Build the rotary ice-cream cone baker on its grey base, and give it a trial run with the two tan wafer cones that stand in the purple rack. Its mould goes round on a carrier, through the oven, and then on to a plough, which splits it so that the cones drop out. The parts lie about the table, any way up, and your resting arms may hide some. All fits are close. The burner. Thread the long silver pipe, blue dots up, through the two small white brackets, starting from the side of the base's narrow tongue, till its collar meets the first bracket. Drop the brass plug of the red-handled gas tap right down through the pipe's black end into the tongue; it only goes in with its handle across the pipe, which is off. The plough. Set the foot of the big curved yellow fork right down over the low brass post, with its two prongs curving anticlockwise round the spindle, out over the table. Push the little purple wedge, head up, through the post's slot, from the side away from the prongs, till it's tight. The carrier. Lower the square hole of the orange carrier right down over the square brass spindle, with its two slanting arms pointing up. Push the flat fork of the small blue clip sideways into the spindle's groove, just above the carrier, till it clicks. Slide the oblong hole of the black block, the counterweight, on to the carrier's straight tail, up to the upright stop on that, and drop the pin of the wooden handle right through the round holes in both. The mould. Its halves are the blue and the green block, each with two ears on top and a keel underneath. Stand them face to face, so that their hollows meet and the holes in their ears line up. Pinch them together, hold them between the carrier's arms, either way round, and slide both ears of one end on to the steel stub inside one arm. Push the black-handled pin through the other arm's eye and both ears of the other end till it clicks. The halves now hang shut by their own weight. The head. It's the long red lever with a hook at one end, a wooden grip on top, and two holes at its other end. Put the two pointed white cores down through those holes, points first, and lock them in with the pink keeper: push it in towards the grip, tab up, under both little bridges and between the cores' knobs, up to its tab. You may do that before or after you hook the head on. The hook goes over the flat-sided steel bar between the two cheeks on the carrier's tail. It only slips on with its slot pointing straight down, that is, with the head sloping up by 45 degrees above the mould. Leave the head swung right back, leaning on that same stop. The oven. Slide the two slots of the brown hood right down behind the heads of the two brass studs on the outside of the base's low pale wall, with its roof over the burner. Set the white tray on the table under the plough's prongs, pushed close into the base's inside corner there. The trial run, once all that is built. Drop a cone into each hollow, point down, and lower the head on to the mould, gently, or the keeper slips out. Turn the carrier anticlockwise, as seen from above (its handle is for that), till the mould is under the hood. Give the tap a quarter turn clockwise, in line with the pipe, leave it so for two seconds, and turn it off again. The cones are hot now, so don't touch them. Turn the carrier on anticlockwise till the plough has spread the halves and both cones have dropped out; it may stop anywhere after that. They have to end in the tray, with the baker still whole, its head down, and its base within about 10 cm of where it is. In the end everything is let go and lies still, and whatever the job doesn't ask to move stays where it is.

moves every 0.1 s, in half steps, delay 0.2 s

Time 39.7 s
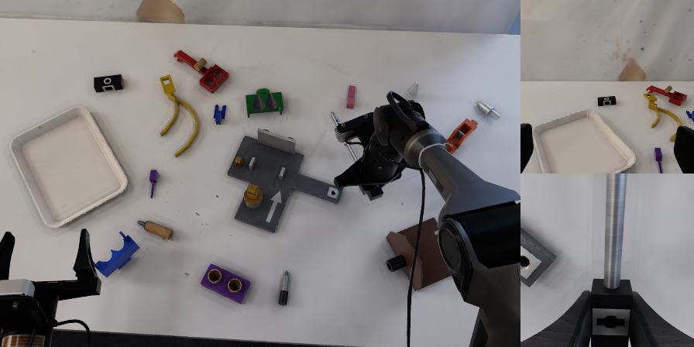C564 R548709343501600498590500543024 L419662305493511599600507507100

R515498485504460500490
R515498485504460502490
R515498483504460502490
R513498485504460500490
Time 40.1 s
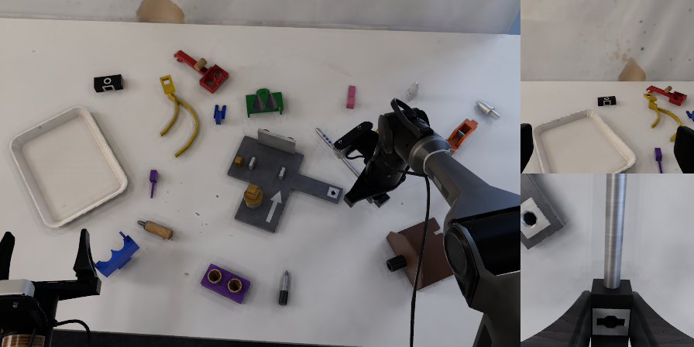C564 R550710340502600498575500566024 L419662305493511599600507507100

R513498483504460500490
R513498483502458500490
R513498483502458502490
R513500483502460502490
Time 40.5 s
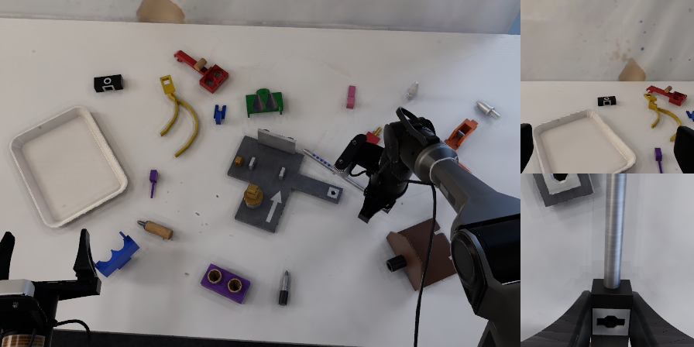C564 R552710336502600498554501584024 L419662305493511599600507507100

R503508490504472502490
R494514496504484502490
R490512503504496502490
R486510505
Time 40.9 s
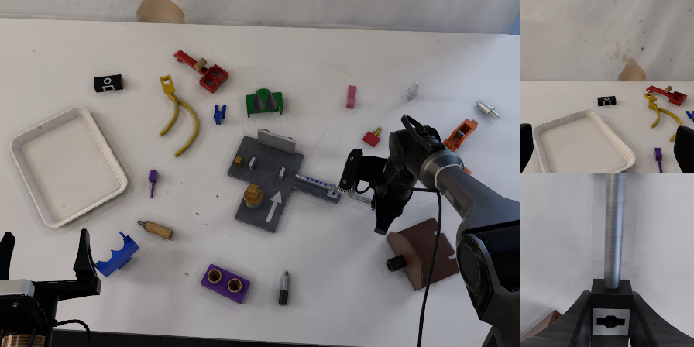C564 R553712334502600498533501594024 L419662305493511599600507507100

R484510503
R482512503
R484508505500506500490
R484504509502508500490
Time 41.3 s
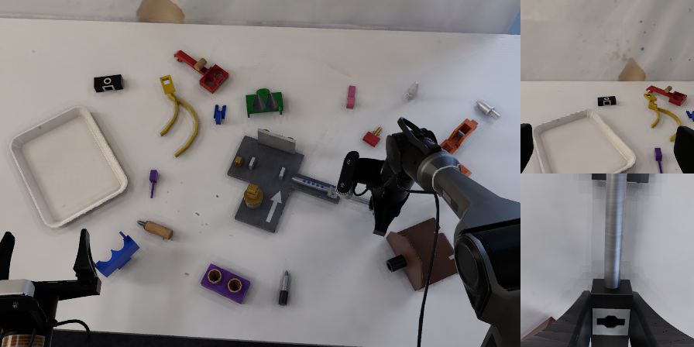C564 R551713334502600499531500595024 L419662305493511599600507507100

R483502511502510502490
R486502507502510502490
R490502505500510502490
R494502502500510502490
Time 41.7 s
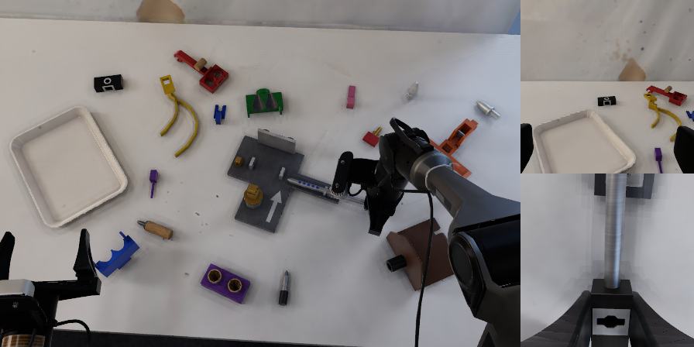C564 R549713335502600499530500595024 L419662305493511599600507507100

R494502502500510502490
R494502502500510502490
R494502502500510502490
R494502502500510502490
R494500502502510502490
R494500502502510502490
R496502502500508502490
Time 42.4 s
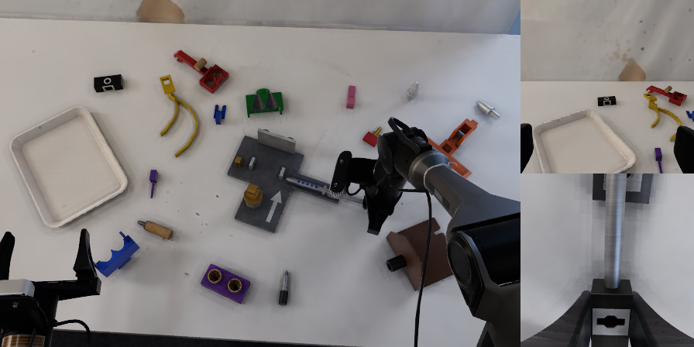C564 R549714335502600500531500595024 L419662305493511599600507507100

R496500500500506502490
R496500502500506502490
R496500502500506502490
R498500502500506502490
R498502502500506502490
R496502500500506502490
R494498502
R492496502500506500490
R490496505
R486498505
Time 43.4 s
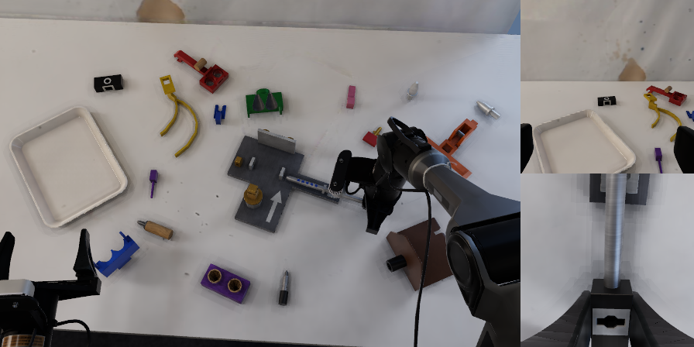C564 R549713336502600500531499595024 L419662305493511599600507507100

R486500501498506500490
R488502501498506500490
R488500501
R486500503
